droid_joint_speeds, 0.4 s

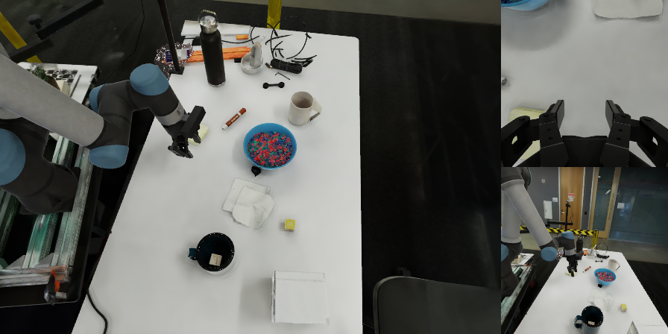R joints -179 -77 142 -166 -95 25, 409 120 94, 19 -8 -98, -42 -91 -1, 49. Camera 558 -362 878, 3 45 -89, 100 -7 0

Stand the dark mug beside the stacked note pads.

[-0.99, -0.02, 0.37, -0.74, 0.54, -1.24, 0.45]
